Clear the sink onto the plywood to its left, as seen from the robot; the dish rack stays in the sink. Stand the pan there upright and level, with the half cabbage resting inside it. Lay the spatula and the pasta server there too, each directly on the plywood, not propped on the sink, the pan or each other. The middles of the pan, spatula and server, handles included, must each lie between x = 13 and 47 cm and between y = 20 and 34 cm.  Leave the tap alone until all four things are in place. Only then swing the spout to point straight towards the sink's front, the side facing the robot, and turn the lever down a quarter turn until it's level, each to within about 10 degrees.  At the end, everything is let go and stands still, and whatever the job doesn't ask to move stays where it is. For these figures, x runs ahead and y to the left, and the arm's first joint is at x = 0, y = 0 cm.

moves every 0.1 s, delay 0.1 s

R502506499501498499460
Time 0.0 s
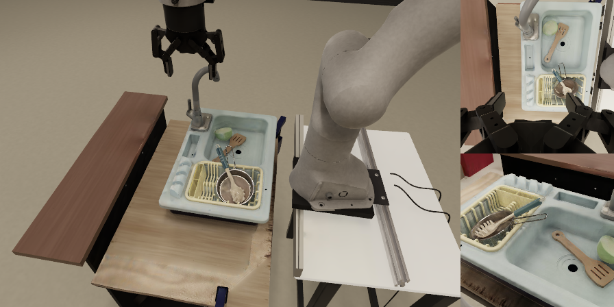C546 R479591394501600502599499486085e595505374

R504512498503496499460
R507523495505493498460
R508529494506491497460
R510531494506491496467
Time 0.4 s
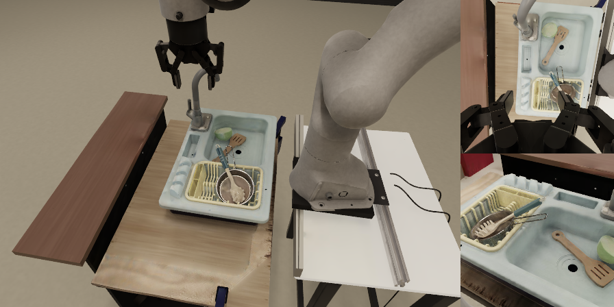C546 R481597392504600507600497493058e595505374

R508530495506491497476
R508529495506490497485
R509530494506490497495
R509530494506491496500
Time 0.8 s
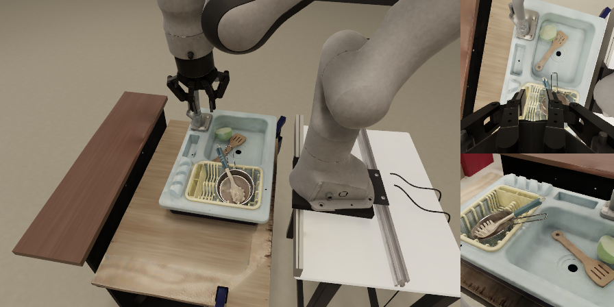C546 R486610390508598516599491507029e593504374

R508530494506491496500
R508529495506491496500
R508527495506492496500
R505517497504495498500
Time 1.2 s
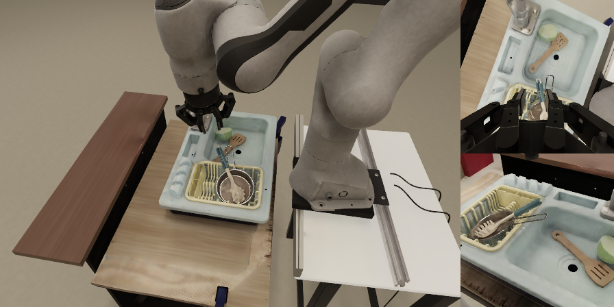C546 R490622388511596526597483520030e587502374

R502514497503496498500
R503512498502495498500
R504515497503496498500
R503512497502497499500
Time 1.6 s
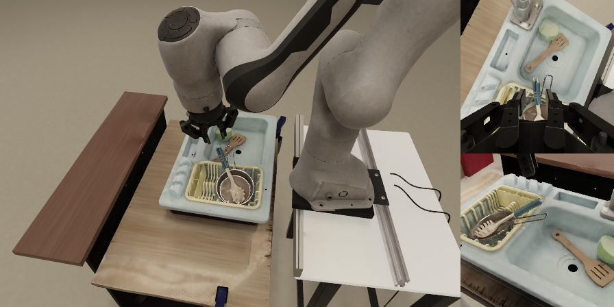C546 R492628386513594530594479526030e582500374

R502508498502497499500
R500505499
R500505500501499499500
R501506499501498499500
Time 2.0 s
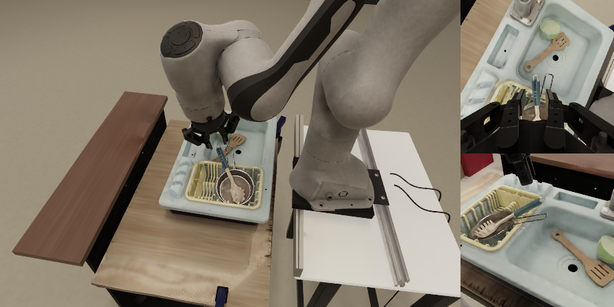C546 R493631386513594533593477528030e579500373

R502507499502498499500
R501507499502498499500
R501505499
R499503500
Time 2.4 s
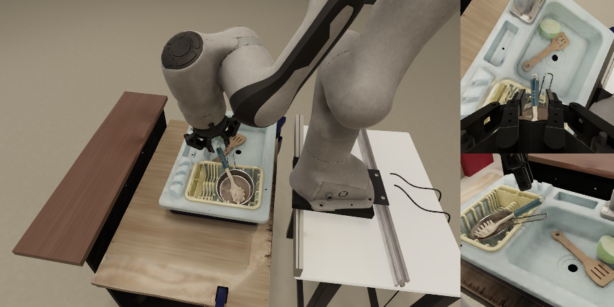C546 R494634385514593535592474530030e576499373

hold
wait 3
R501506499
R503512498501499500500
R504516500
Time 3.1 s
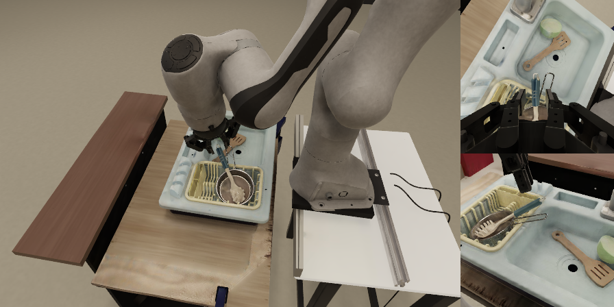C546 R494636385514592535592474531030e574499373

R503514503
R502511504501500500500
R502510502
R501507501
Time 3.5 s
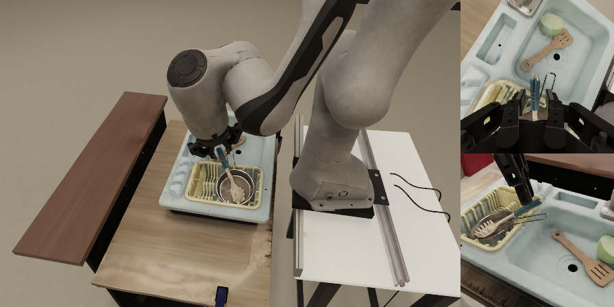C546 R495640386514592536591474531030e569498373

R500506502
R501506503
R502508502
R501507503
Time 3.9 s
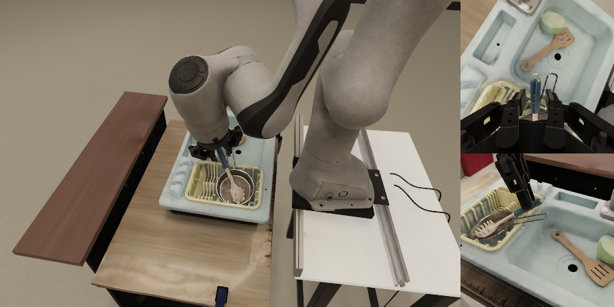C546 R495643386514592537591473531030e566498373

R500503502500499501470
R500501500500500500470
R501500500500500500473
R501500500500500500483
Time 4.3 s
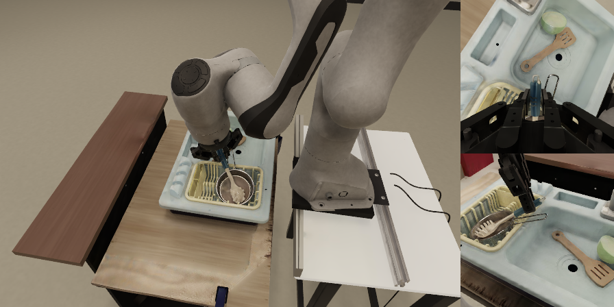C546 R496645387514592537591474531016e564498373

R501500500500500500485
R501500500500500500486
R501493500500500500486
R501486500
R500471499
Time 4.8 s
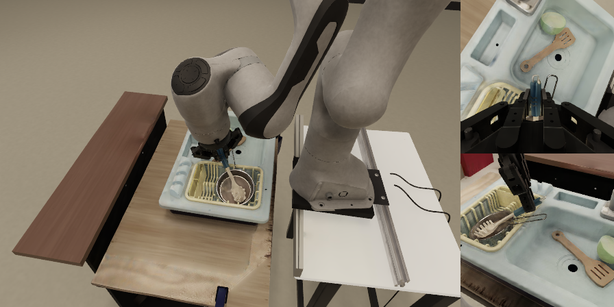C546 R496644387514592537591474531014e564498373

R501462499
R501467499
R502478500
R501494500
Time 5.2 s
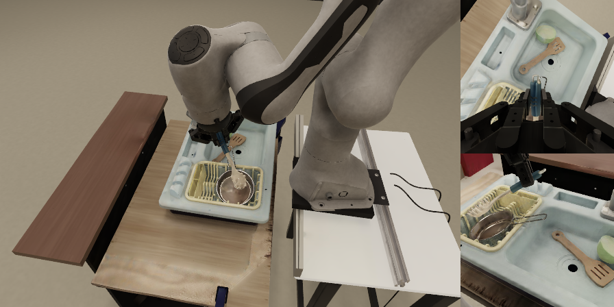C546 R496630387513592537591474531014e583501373

hold
hold
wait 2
R496502493499498499490
R493503488498496498490
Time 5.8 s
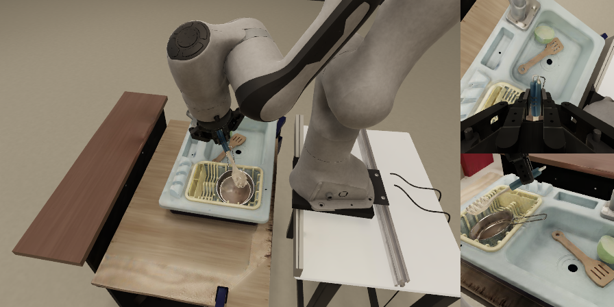C546 R496629387513592537591474532014e583501373

R486505478496494497490
R483505474495492497490
R481506470495492497490
R483506472496492497490
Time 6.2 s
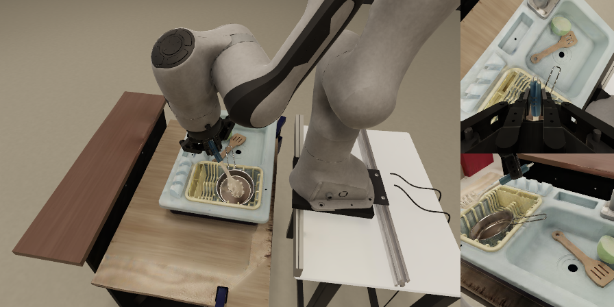C546 R490631378514593533586472542014e574499374

R483506472495491497490
R482506472495491497490
R482506472495492497490
R482506471495492496490
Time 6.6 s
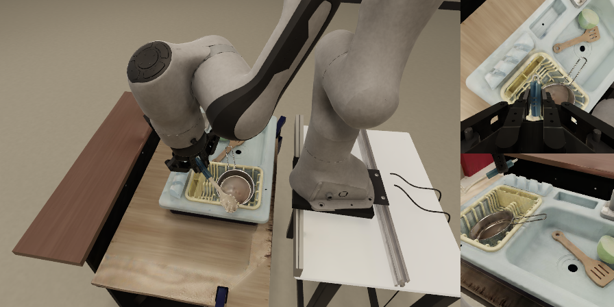C546 R483634366514595528578472555014e562497374

R482506471495491496490
R482506472495491497490
R483506472495492497490
R482506472495492497490
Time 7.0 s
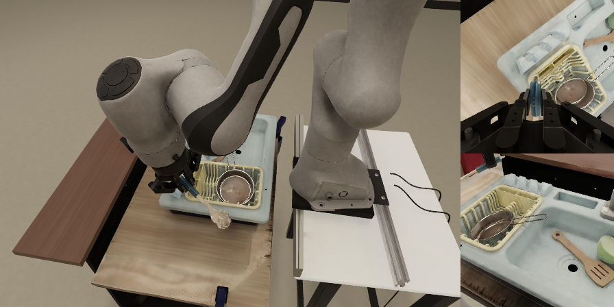C546 R477636355516596524570472566014e551498373

R482506471495492496490
R482506471495492496490
R483506472496491496490
R483506473496491497490
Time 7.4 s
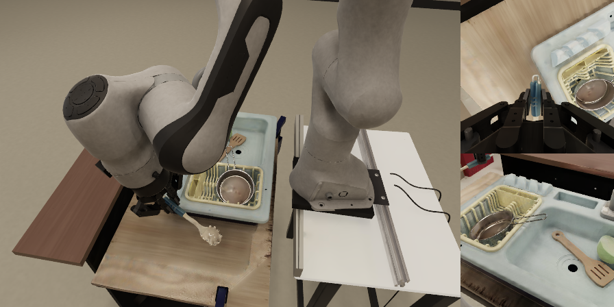C546 R470639343518597519559474576014e540500371

R483509473495491497490
R483511474495491497490
R483515475495492496490
R485518475495491497490
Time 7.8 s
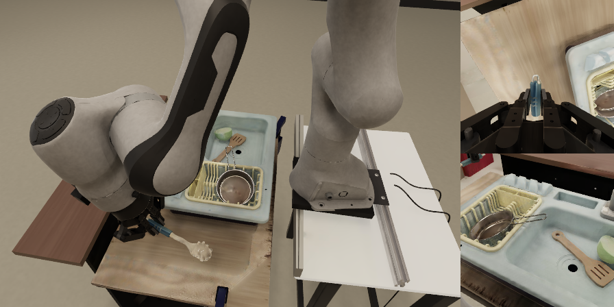C546 R462643331520597514545478586014e527505369

R487523479495491497490
R488525483495492498490
R491527489496494498490
R493525493497495499490
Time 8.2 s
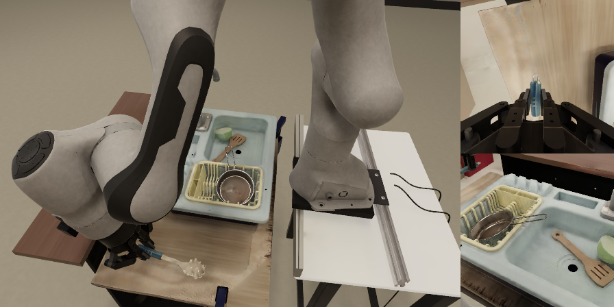C546 R458652323523597511534482592014e516511367

R496519497498496500490
R497515498
R498512500500499500490
R498512500
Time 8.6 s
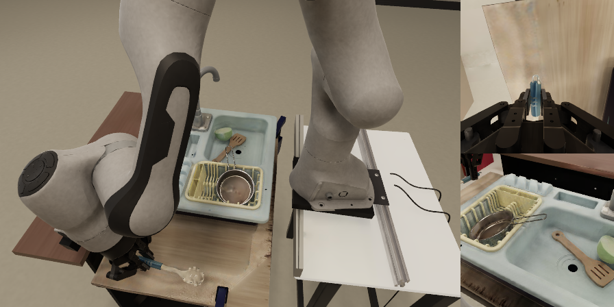C546 R456661321524597509529484594014e509517366

R498510499499499500490
R498508500
R498506500
R498506500
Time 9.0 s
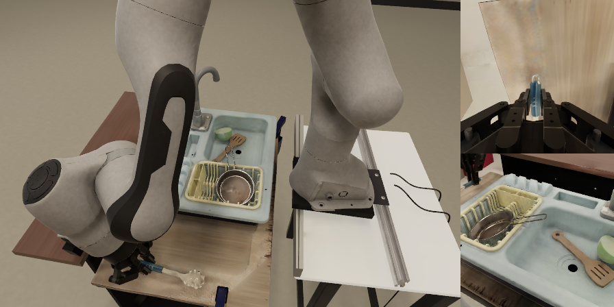C546 R456665321525597508528485595014e506519366

R498507500
R499507500
R499504500500499501524
R498500499500499501524
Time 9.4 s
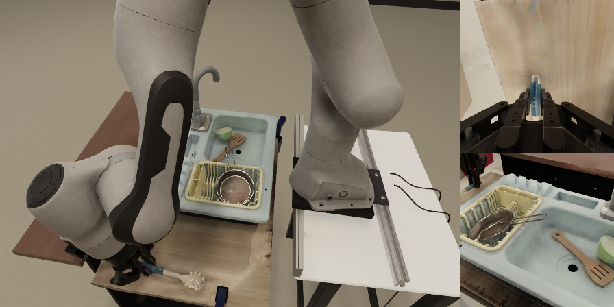C546 R456668321525597508528485595014e505520365

R498499500500500501523
R499499501500500500515
R499500501500500500506
R500499500
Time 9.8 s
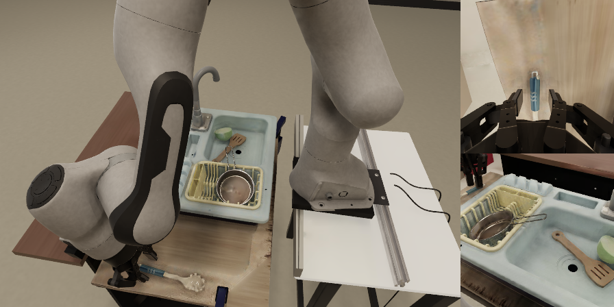C546 R456668321524597508527485595038e505521365

hold
R499492500
R498484499
R501467505501504500500
R505457511501508501500
